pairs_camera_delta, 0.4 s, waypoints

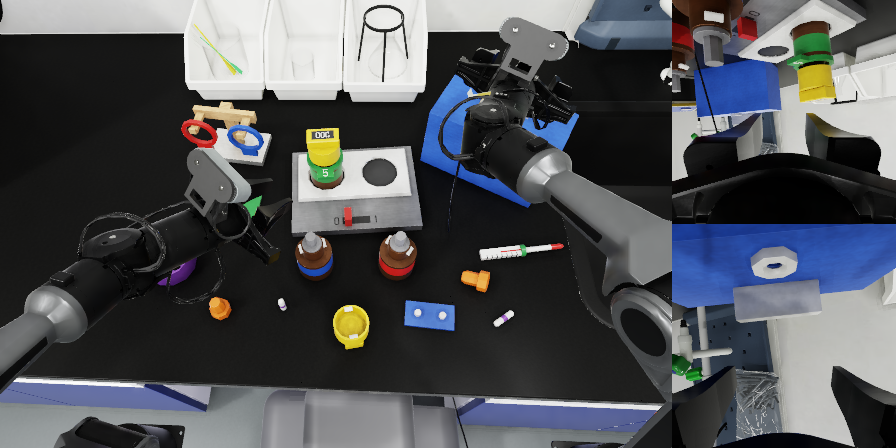R 271 -221 659, 45 -57 69, -86 -47 18, 85. L -88 -38 633, 65 -37 67, -69 -67 29, 36. Camera 697, -4 -48 -87

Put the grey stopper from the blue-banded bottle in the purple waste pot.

R: position x=+23 y=-46 z=-50 rotation rx=+9.6 ry=-6.6 rz=+1.1 grip=+1 | L: position x=+29 y=+52 z=+6 rotation rx=-5.9 ry=+6.1 rz=+11.3 grip=-1
